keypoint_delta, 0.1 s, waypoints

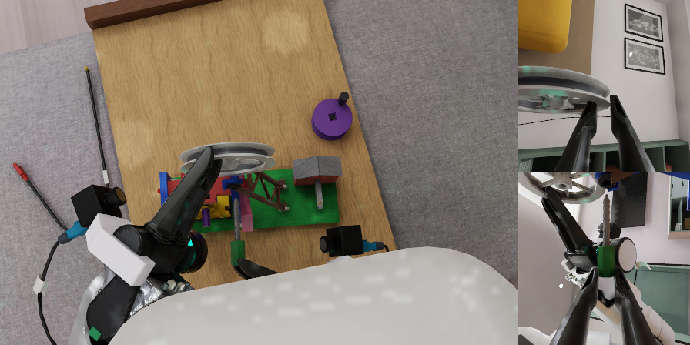R -14 550 16, -84 -35 41, -39 92 -1, 12. L -41 461 103, 53 -22 82, -33 -94 -4, 10. Camera 781, 0 98 20, 100 0 0

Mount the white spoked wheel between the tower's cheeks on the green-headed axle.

R500499499495514501505491501 L501504500503510499496490499
